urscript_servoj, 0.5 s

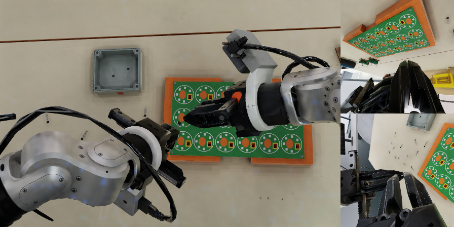R joints -71 -39 38 27 83 70 30, 310 6 132, 2 85 -52, 57 -43 -70, 9. L joints -76 59 -60 -18 55 -48 -46, 292 35 113, 43 -36 -83, 55 83 -8, 2. Camera 163 -12 690, 26 9 -96, 1 -100 -8
servoj([-1.2341, -0.6785, 0.6609, 0.4650, 1.4443, 1.2256, 0.5178]) # right
rq_move(226) # right
servoj([-1.3351, 1.0307, -1.0520, -0.3081, 0.9602, -0.8389, -0.8043]) # left
rq_move(249) # left

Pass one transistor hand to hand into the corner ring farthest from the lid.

servoj([-1.2247, -0.6540, 0.6660, 0.5033, 1.4429, 1.2108, 0.5380]) # right
rq_move(227) # right
servoj([-1.3698, 1.0238, -1.0449, -0.2798, 0.9380, -0.8489, -0.8066]) # left
rq_move(255) # left
